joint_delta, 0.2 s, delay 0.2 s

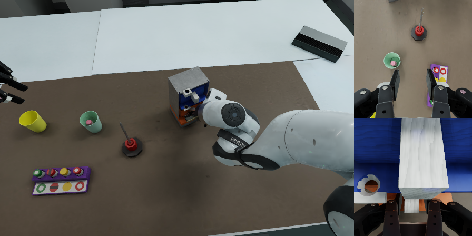R joints 32 17 -13 -129 -32 184 34, 612 -124 63, 57 20 -80, 36 -93 1, 38. L joints -7 -9 13 -99 -28 88 95, 512 380 393, 4 -49 -87, -100 -7 0, 42. Camera 145 -5 810, 51 -5 -86, -10 -99 0

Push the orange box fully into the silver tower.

R485506512506503516499501 L500500500500500500500499
